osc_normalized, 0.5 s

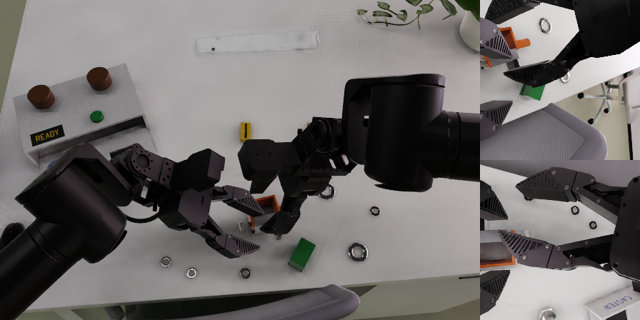R 413 -26 68, -7 38 -92, 99 16 -1, 67. L 370 -5 85, -15 -71 -69, -98 21 -1, 56. Camera 147 37 767, 47 -4 -88, -8 -100 0

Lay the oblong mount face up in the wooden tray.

[0.001, -0.404, 0.205, 0.000, 0.000, 0.000, -0.26, -0.062, -0.201, -0.010, 0.053, -0.027, -0.343, -0.27]
